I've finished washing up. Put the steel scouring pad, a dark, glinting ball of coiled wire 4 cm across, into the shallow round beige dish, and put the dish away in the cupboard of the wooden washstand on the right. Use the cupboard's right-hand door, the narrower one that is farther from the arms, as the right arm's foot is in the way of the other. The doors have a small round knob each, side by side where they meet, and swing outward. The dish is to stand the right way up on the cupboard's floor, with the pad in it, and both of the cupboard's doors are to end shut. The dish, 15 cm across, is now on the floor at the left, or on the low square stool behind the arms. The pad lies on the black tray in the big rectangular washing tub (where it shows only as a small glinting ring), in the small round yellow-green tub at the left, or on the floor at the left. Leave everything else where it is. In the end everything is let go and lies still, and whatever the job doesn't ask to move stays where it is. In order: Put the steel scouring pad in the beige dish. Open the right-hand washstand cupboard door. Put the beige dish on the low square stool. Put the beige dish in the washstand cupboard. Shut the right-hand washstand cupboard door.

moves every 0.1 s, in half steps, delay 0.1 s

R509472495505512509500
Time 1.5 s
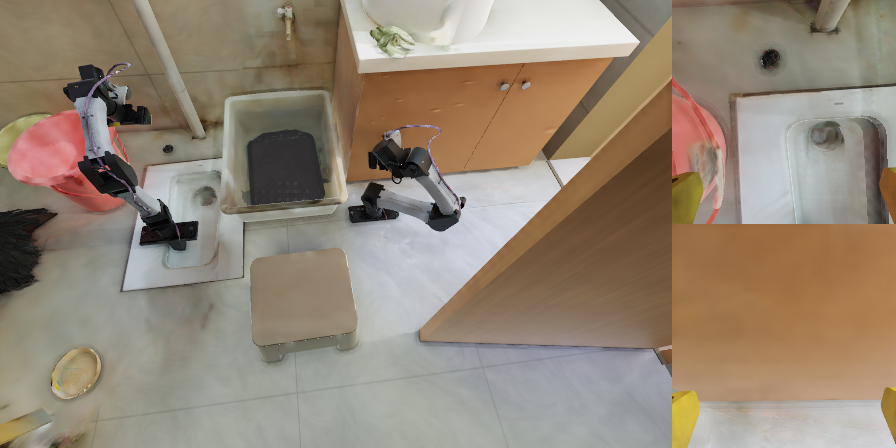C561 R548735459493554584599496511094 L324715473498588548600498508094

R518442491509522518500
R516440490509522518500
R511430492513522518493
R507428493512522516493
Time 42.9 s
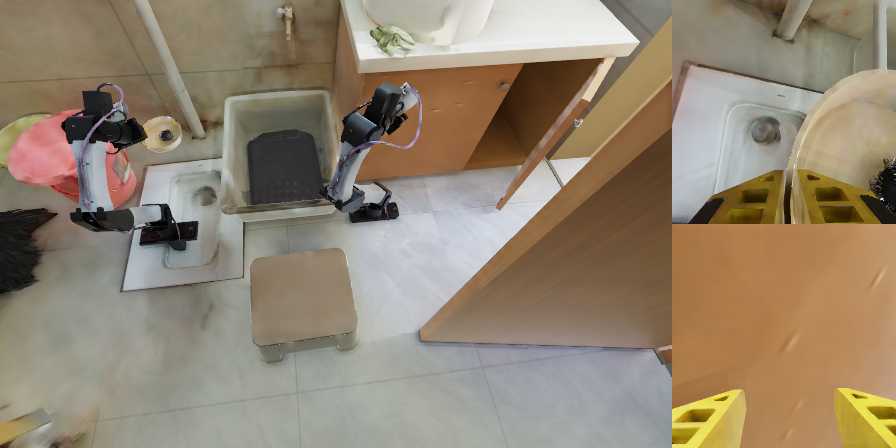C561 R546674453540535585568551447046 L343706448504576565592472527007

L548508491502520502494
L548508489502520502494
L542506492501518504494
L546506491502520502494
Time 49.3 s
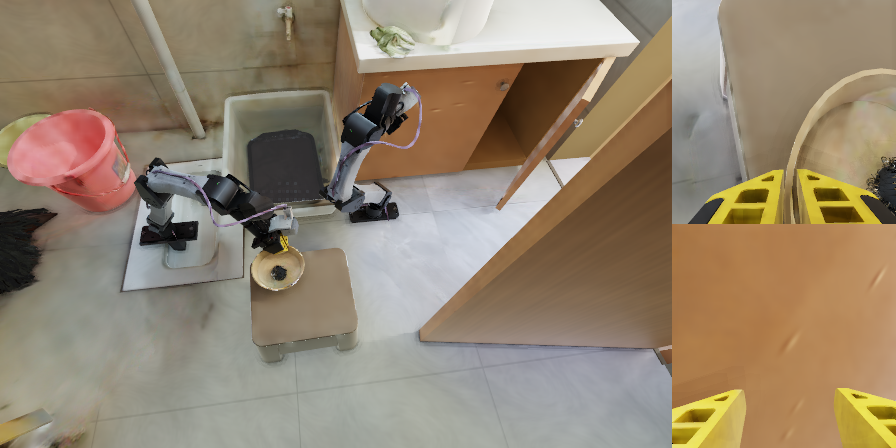C561 R546674453540535585568551447046 L464724354559577474494472404007

hold
L499502506
L499504504
L499504504
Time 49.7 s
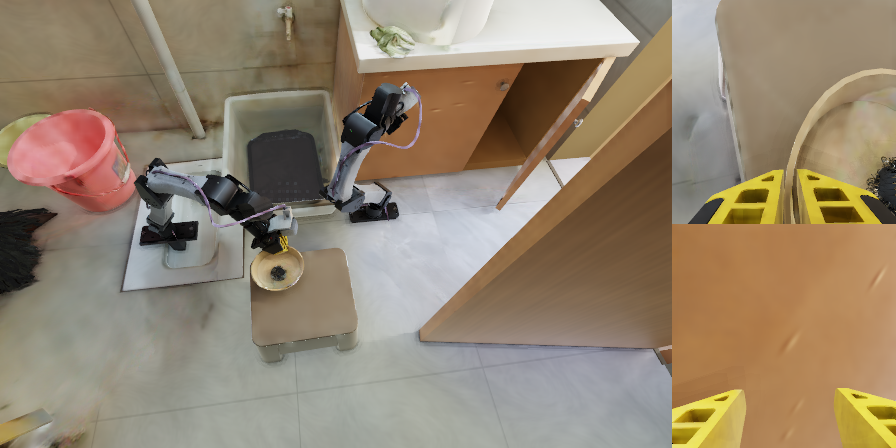C561 R546674453540535585568551447046 L464724354559576474493473404007

hold
hold
hold
R486502498498484500500 L500526500
R474506496498468498500 L500550500
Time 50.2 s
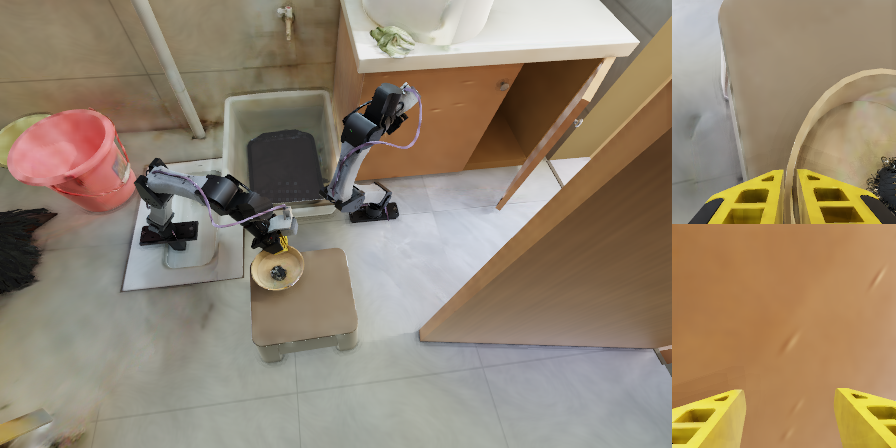C561 R546674453540535585568551447046 L464724354559577475494473404007

R469510493499456496500 L500556500
R471512489499456496500 L498526500499500494494
R474510486501458496500 L500490498496500487494
R478506484503460494500 L496498501497500491494
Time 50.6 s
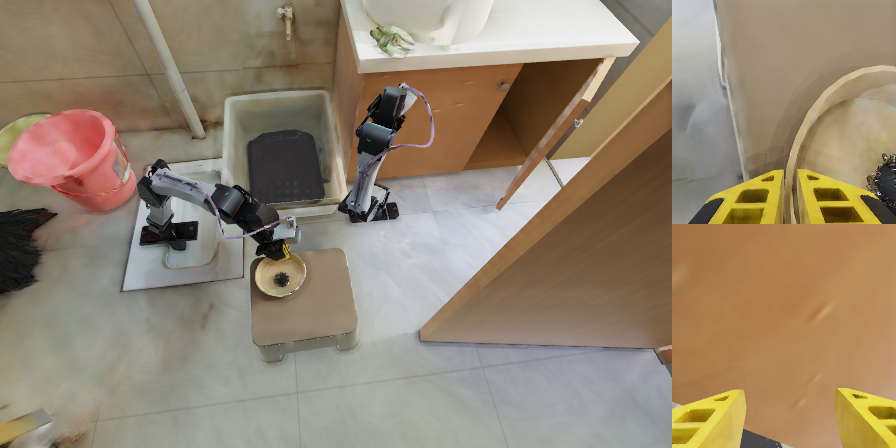C561 R539677453514538592581549467046 L465735353556579475495474404006

R482506485505460495500 L495498503499500494494
R484506487505460495500 L493498505
R486504488507460497500 L493498505501500496534
R486504488507462497500 L491498505500500498534
